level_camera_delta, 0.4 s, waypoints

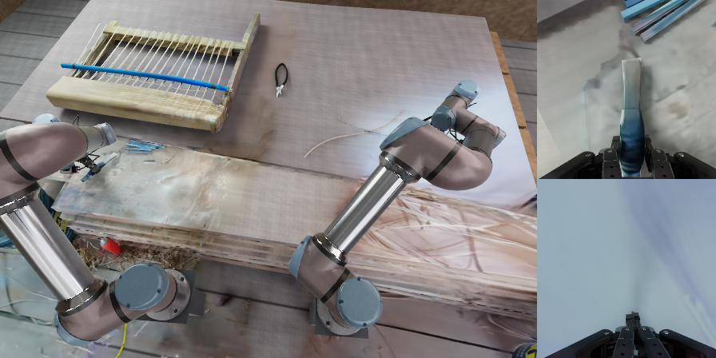R 712 1034 744, 2 100 -1, -29 -1 -96, 3. L -742 1078 620, 0 100 0, 80 0 -60, 31. Camera 1107, 1 88 47, 100 -1 0

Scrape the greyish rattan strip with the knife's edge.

R438391487514500548498 L610465488495496489469
